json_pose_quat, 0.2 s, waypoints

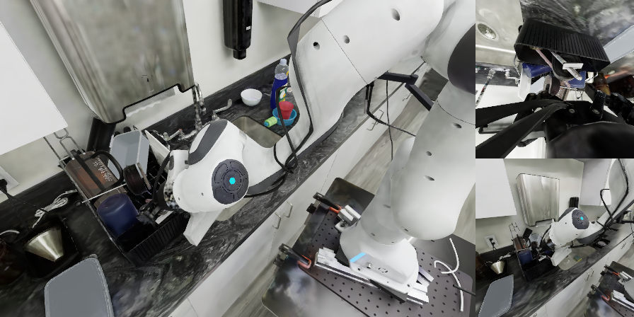R 515 338 237, 70 7 -71, -10 99 0, 87. Camera 123 495 782, 41 -54 -73, -80 -60 0
{"arm": {"position": [0.515, 0.338, 0.237], "rotation": [0.382, -0.046, 0.923, 0.019], "gripper": 0.087}}

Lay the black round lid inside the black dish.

{"arm": {"position": [0.515, 0.338, 0.230], "rotation": [0.382, -0.040, 0.923, 0.016], "gripper": 0.088}}
